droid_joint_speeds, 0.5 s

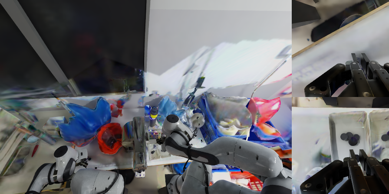R joints 55 -43 -40 -170 -28 125 34, 248 -133 155, -11 2 -99, -13 99 3, 14. L joints -7 -72 102 -168 97 110 26, 142 489 13, 0 0 -100, 38 93 0, 14. Camera -52 35 1065, 65 -3 -76, 0 -100 3

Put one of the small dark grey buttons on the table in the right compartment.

[-0.04, 0.17, -0.08, -0.08, -0.13, 0.24, 0.02, 0.69, 0.00, 0.00, -0.01, 0.00, -0.01, 0.00, 0.00, 1.00]
